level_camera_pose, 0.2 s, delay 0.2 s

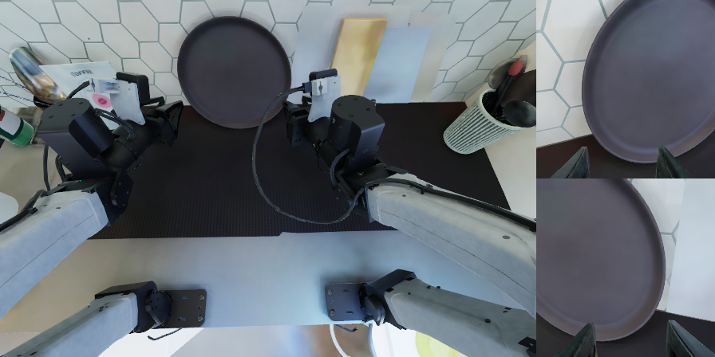R 63 371 338, -38 24 89, 92 9 37, 43. L -203 367 329, 32 23 92, 95 -9 -31, 44. Camera 549, 1 92 40, 100 -1 0
R516593335462524589592509537043 L449592332532523592595491469044

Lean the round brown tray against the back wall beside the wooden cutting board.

R516593334462525589593509537044 L449592332532523592595491470044
